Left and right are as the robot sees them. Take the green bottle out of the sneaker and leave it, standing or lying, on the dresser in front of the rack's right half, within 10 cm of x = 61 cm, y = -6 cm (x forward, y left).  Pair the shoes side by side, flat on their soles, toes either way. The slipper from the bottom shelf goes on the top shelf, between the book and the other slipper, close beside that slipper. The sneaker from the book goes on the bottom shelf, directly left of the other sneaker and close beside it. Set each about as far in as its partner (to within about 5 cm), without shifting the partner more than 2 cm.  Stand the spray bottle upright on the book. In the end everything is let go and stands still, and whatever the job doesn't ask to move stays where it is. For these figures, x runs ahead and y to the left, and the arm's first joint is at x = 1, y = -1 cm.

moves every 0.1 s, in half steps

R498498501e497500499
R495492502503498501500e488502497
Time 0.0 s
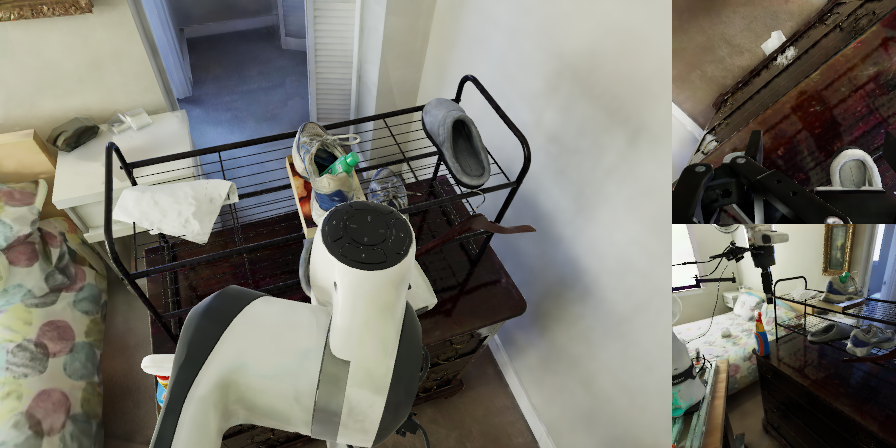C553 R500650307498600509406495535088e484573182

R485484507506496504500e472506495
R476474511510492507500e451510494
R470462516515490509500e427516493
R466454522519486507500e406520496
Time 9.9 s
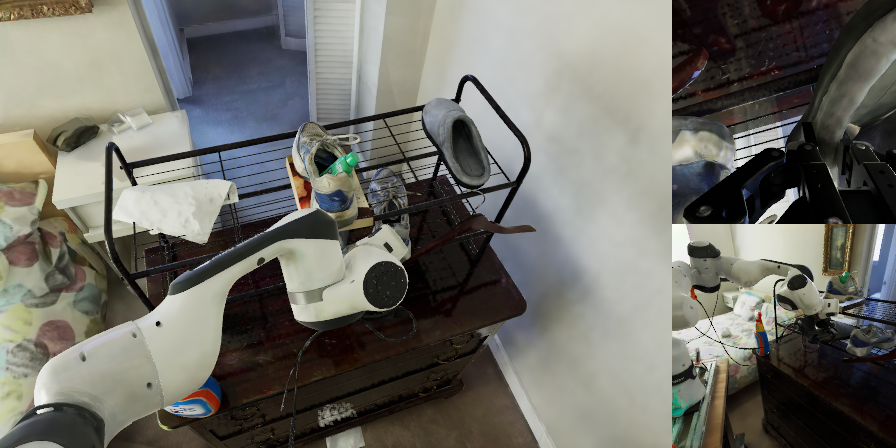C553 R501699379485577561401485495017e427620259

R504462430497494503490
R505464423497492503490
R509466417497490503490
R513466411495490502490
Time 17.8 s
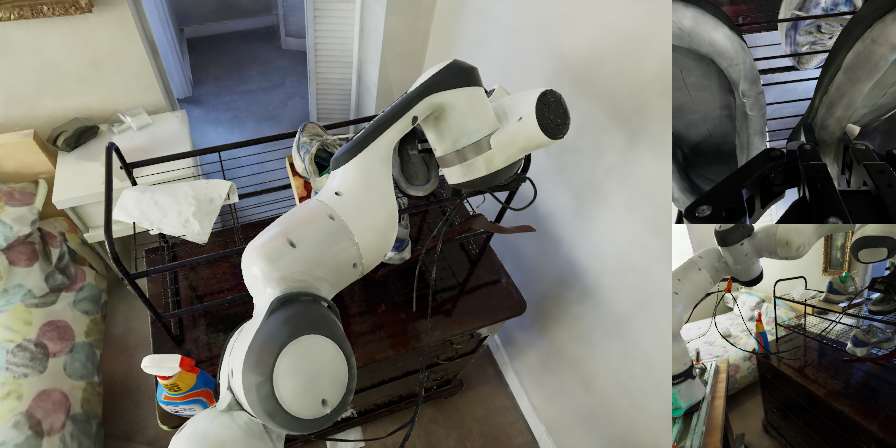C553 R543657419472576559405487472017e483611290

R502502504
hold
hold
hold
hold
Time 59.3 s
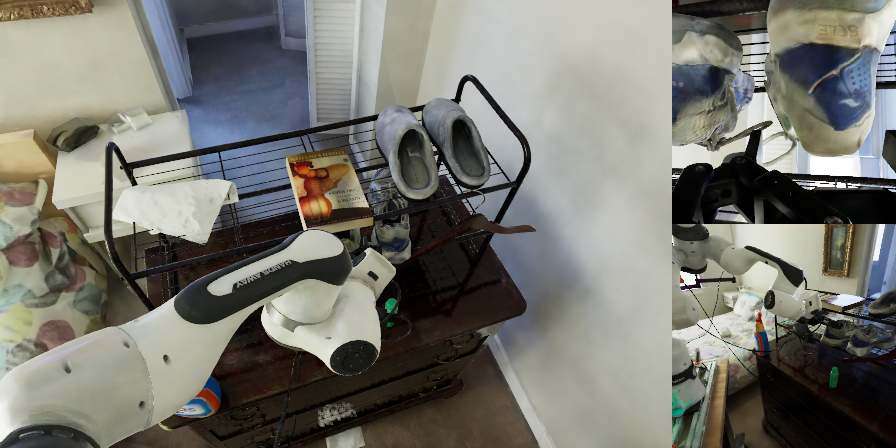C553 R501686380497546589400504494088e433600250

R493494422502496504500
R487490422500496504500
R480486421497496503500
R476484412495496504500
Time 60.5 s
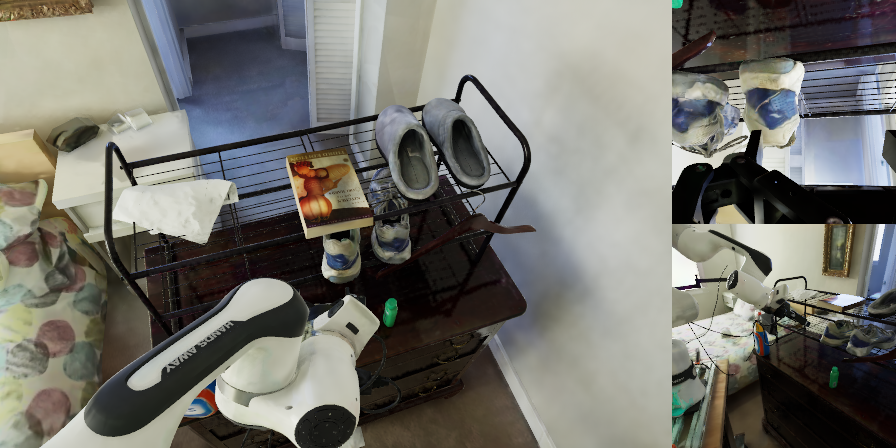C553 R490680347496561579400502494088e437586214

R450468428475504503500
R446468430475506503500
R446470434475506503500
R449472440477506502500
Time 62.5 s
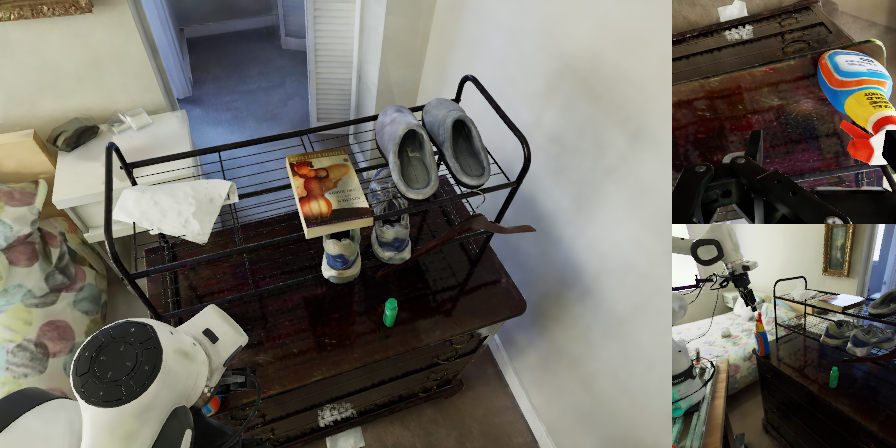C553 R449670299496598521401498489088e449600165

R464540464493488494500
R462562464497482493500
R470556472498486496500
R465558481507490497500
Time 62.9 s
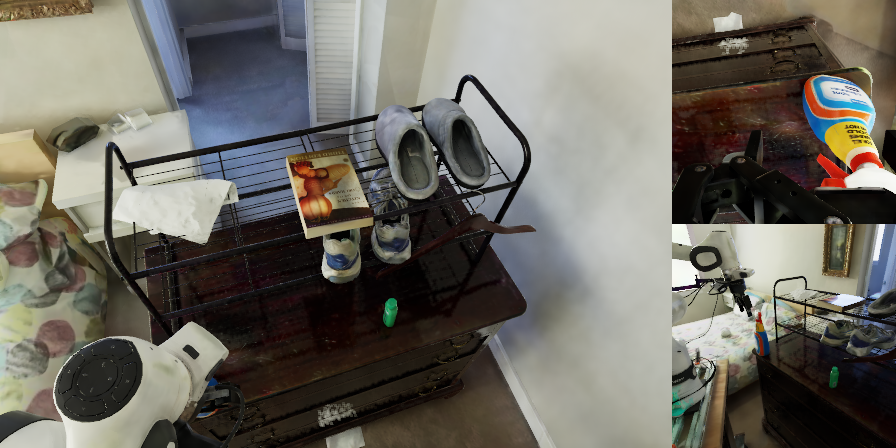C553 R443678293496599516402499480088e451601163

R458558488515494500500e503546463
R447566489521494502500e506554455
R460552494519496498500
R462546498523502498500
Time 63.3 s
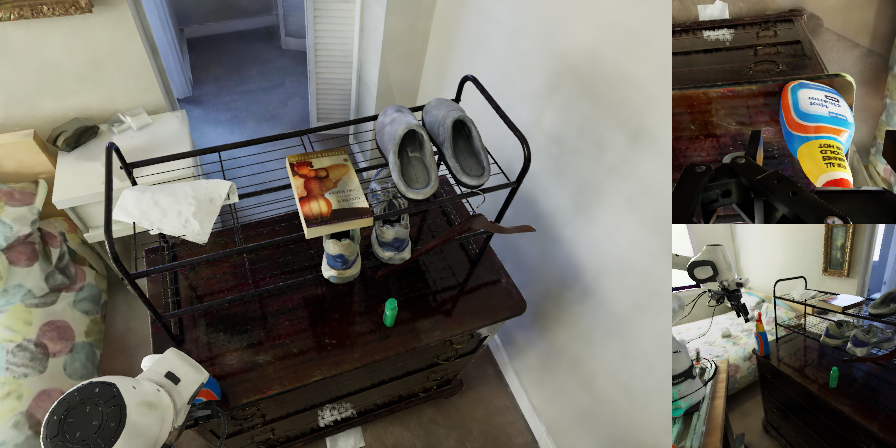C553 R435687290492597521403498475088e453604159

R460538503526506499500
R458536504527510501500
R464530503527510501500
R472522506524510500500e503576457
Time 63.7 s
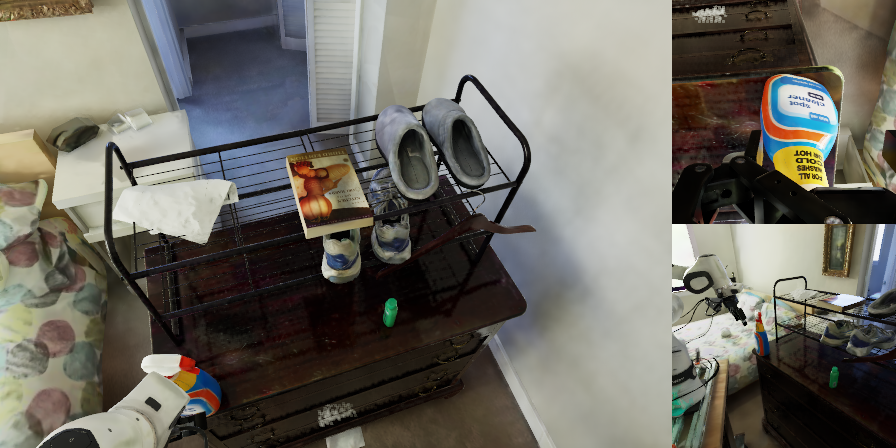C553 R427694289491595530403498475088e455608155

R479516507522510499500e498572461
R485512511520510500500
R489510514517510499500
R491508513515510500500
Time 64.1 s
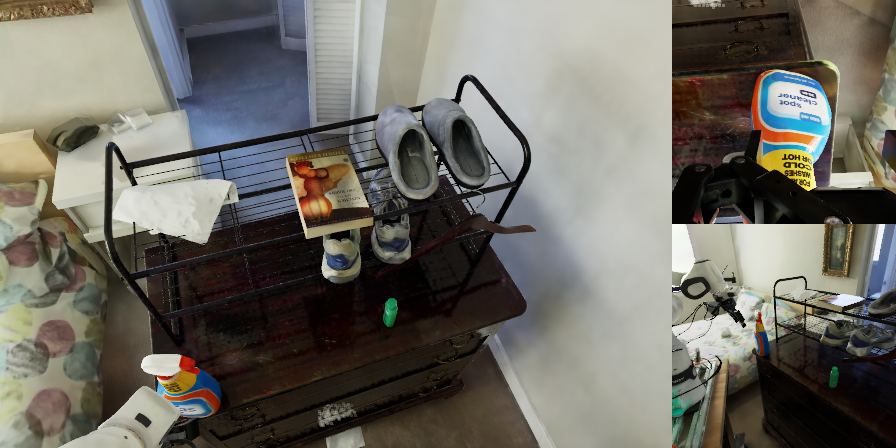C553 R424696288490593535403499476088e456613152

R487506510515510500500
R484506509515510500500
R482506508515508500500
R486502508513508501500
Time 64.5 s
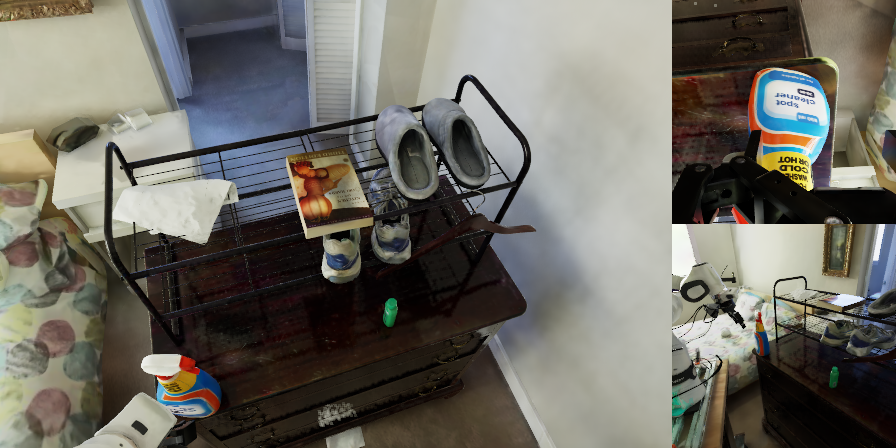C553 R422698288491592538403499477088e456614151

R491498509511506500500
R493496510511506500500
R495496509509506500500
R496496511509506500500
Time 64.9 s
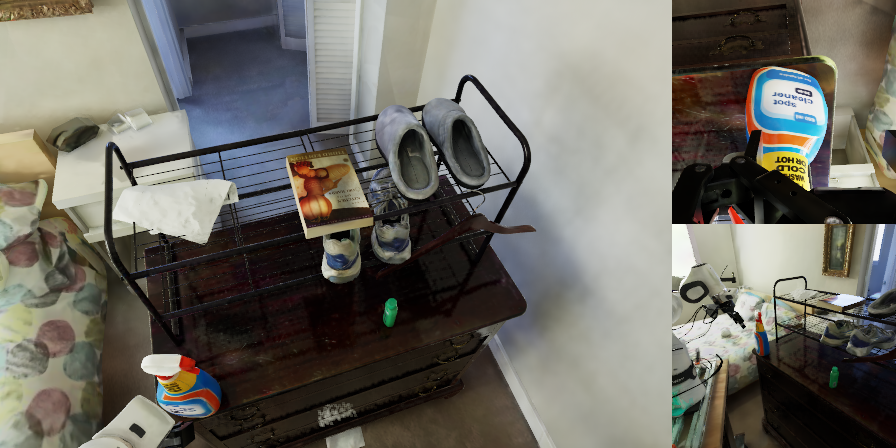C553 R422698288490592539403499478088e456615150

R496496511509506500500
R498496510508506499500
R499496507506504499500
R498496505
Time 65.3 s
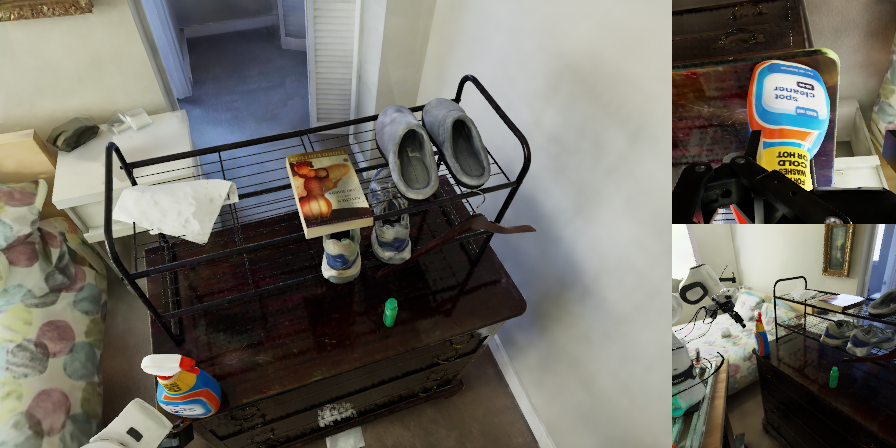C553 R421698290492590543402500480088e456619149

hold
hold
R498502496
R500504496
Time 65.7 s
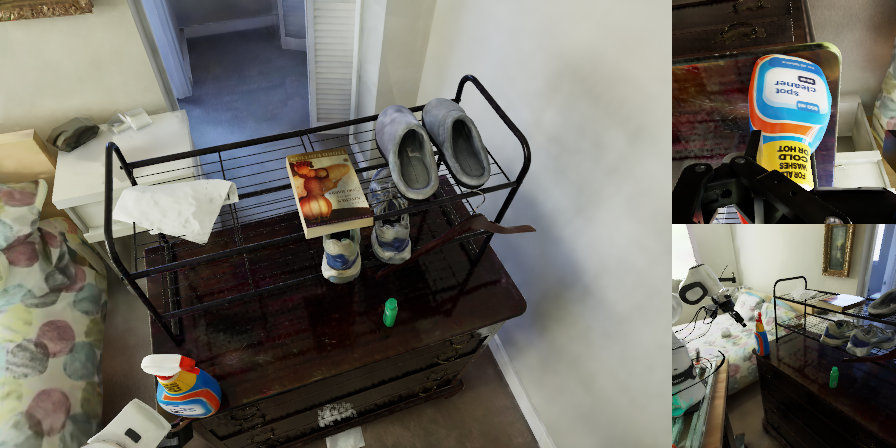C553 R421697290492589544402501480088e456620148

R500504496
R500504496
R500504496
R500504496
R500504496
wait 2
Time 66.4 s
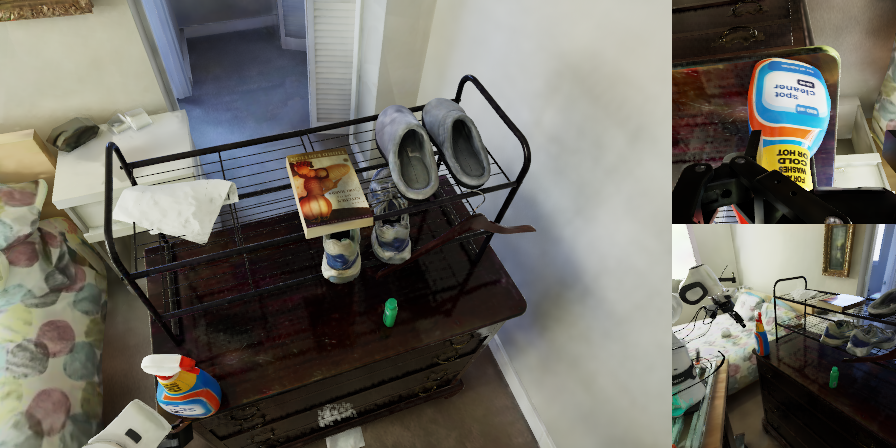C553 R421698289492590543402500480088e456620148

hold
hold
hold
R502498504
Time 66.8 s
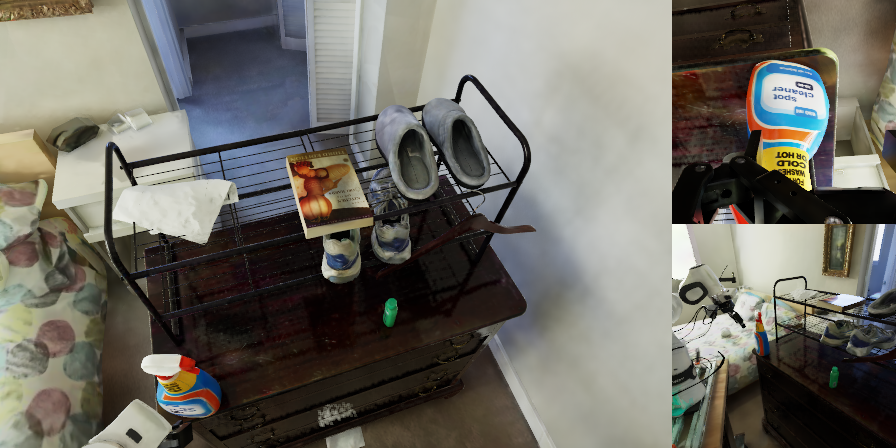C553 R421698289491590542402500481088e456619149

R502498504
R502498504
hold
Re502474510
Re507446521
Re514420531
Re519400542
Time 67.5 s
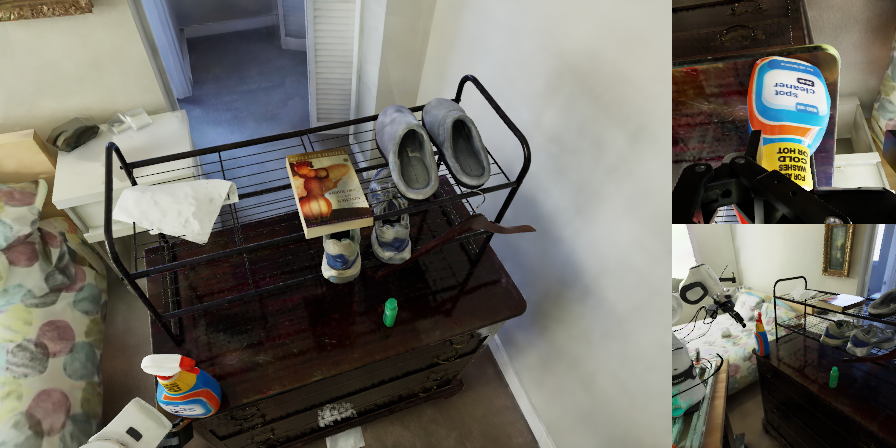C553 R421697290491590543402500480088e457615151

R500502496e520410539
R499504492
R499504492
R500500496
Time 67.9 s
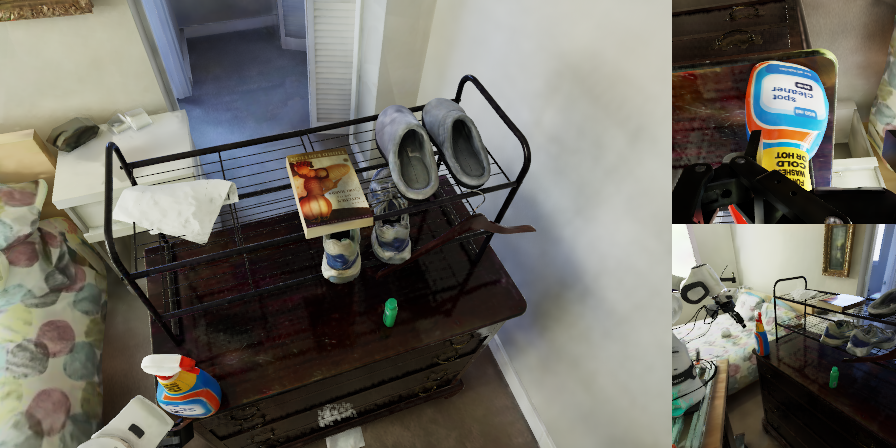C553 R421698290490591541402499480088e458604156

hold
R503494501
R503494503
R504494505
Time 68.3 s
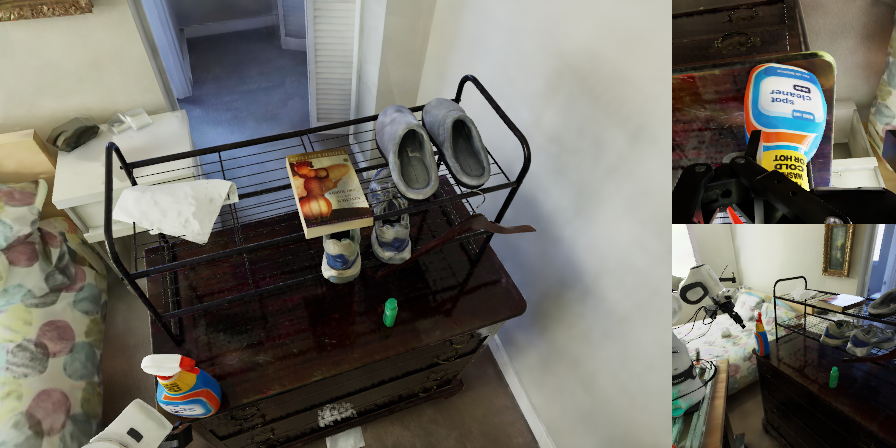C553 R421698289490591541402499480088e459603156

R503494507
R503496507
R502498504
hold
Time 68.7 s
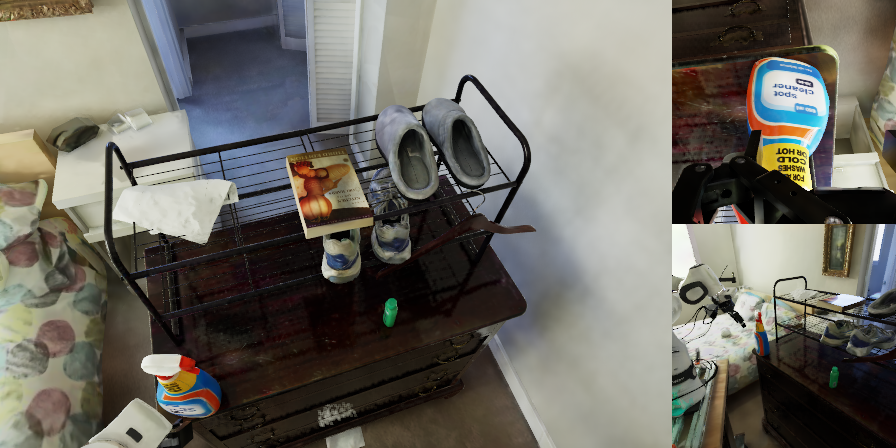C553 R421697290491590543402500480088e459604155

hold
R499506498
R501506497
R499506498
R499506498
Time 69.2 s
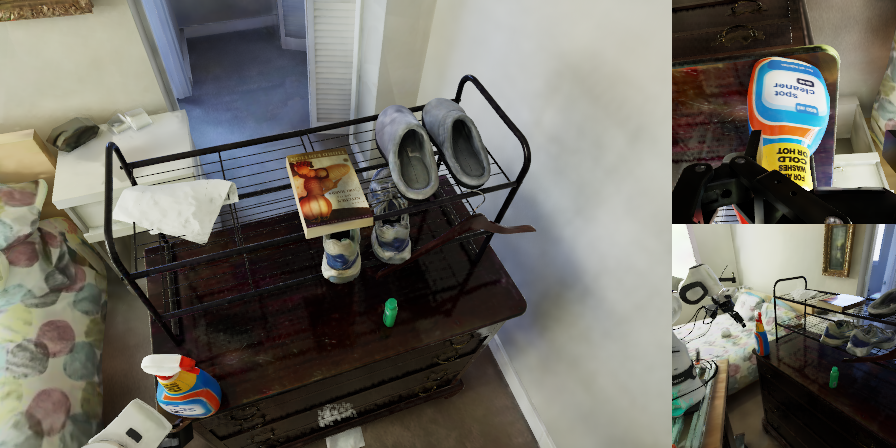C553 R421698290491590543402500480088e459605155

hold
hold
hold
hold
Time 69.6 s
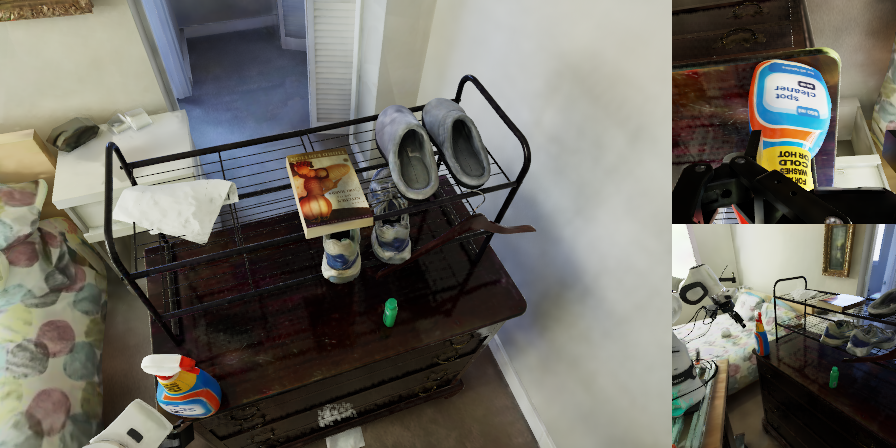C553 R422698289492590543402500480088e459605155

hold
R496498500
R496498500
R496498500
R496498500
R496498500
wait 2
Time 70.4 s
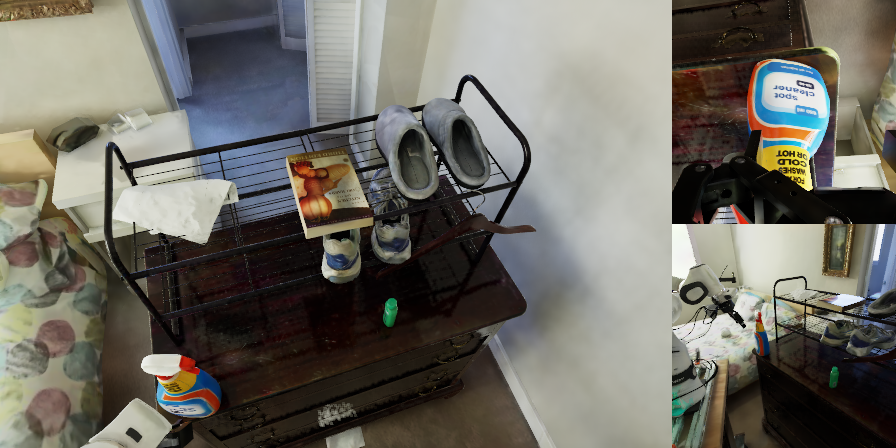C553 R421698289491590543402500480088e459605155

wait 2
R501500508506504499494
R500502515512508501494
R499502527522514501500
R500502539531520501500
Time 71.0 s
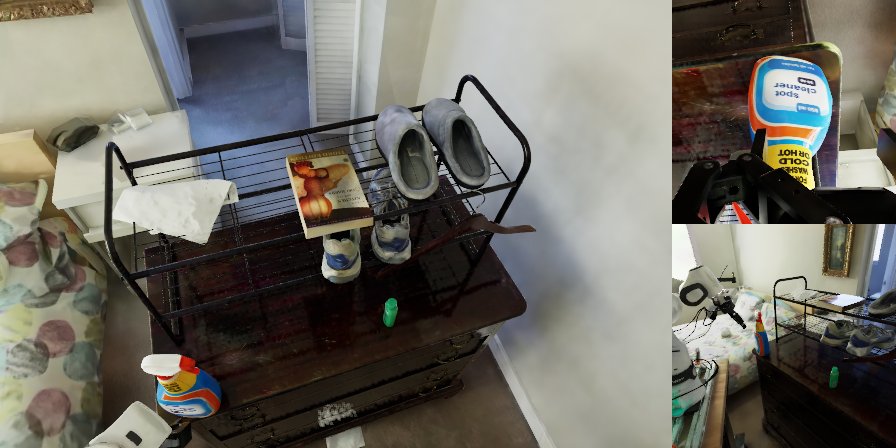C553 R421699291493588546401500484082e457608154

R501500546538522501500
R502498548539522500500
R501494550540522502500
R499492551541522503500
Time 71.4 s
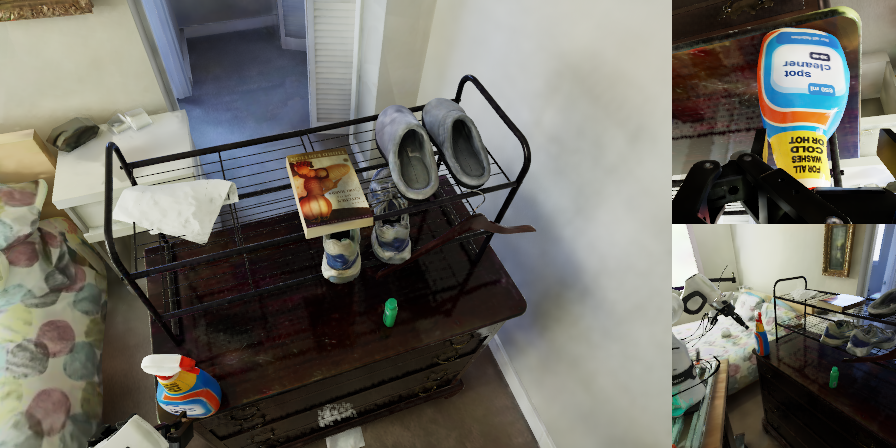C553 R422700296499580560400502495082e453617152

R498492560539522504500
R496494565537520503500
R494492555528514503500
R493492553521508502500
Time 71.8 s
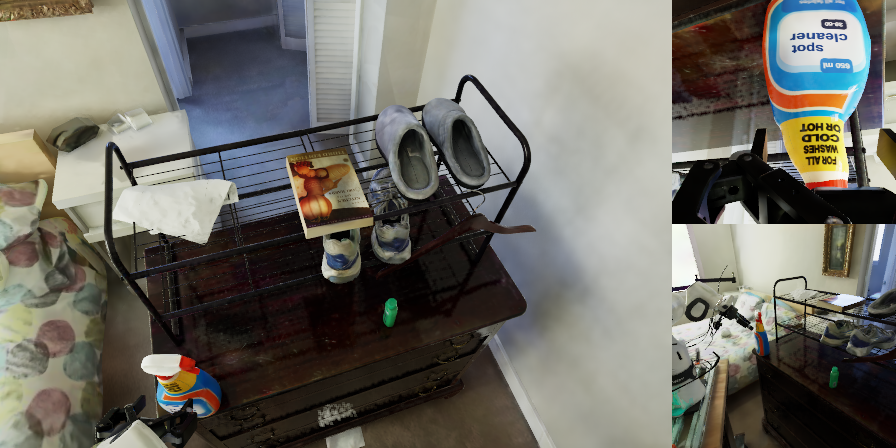C553 R423702304505571570400502506082e446627152

R491490548514502502500
R488490542512500503500
R488490536510498502500
R487490530507496501500
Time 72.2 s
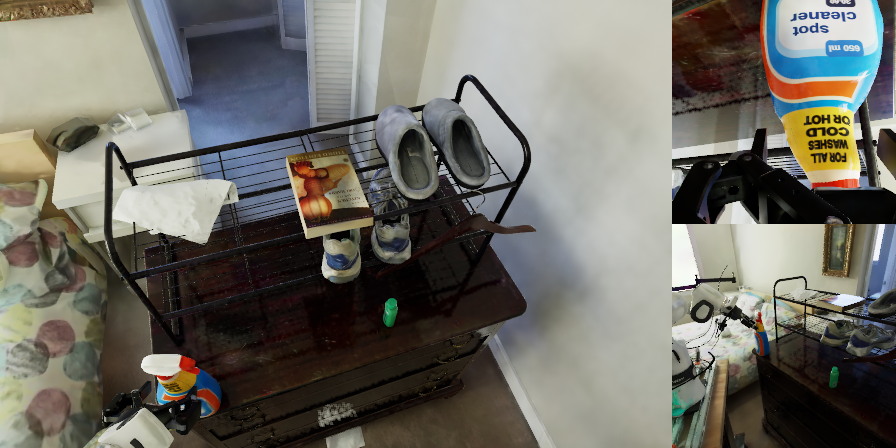C553 R424703310507569572400501509082e441631155

R487490525507494501500
R488488523507494501500
R488488523509494500500
R488488523508496499500
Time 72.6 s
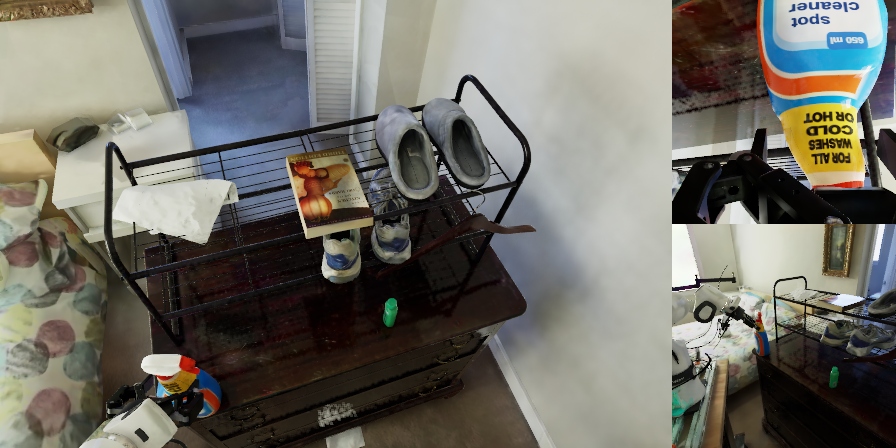C553 R423704313506569572400500508082e437632158

R489488518508496499500
R489486514508496499500
R488484508507496501500
R489484505507494501500
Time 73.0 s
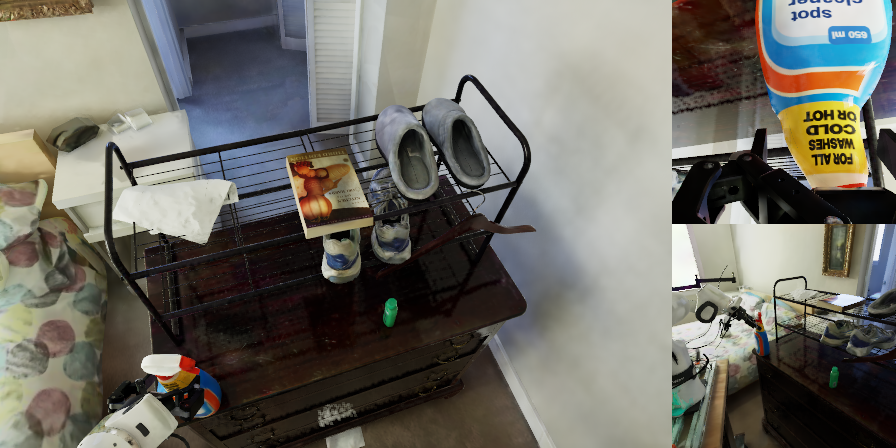C553 R423704314506569572400501508082e436633159

R490482502507494501500
R490482502506496499500
R492486501506496499500
R493492499e505498496
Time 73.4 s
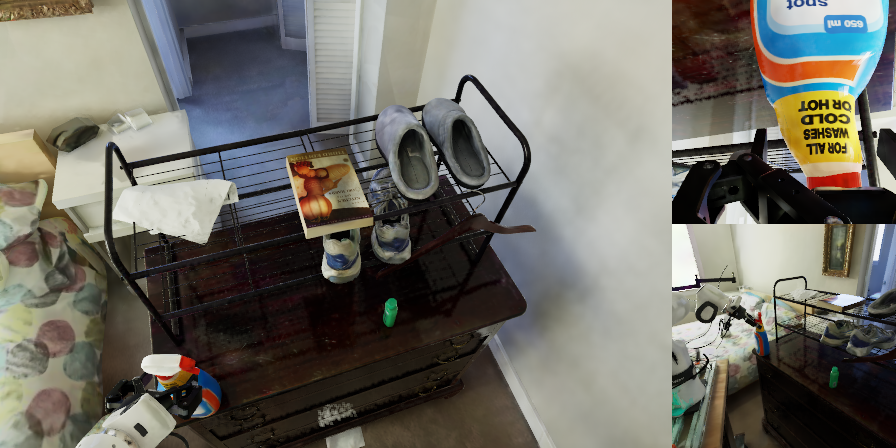C553 R422702315505567574400500507082e436633159

R496496495
R498500495
R499500494
R500500496
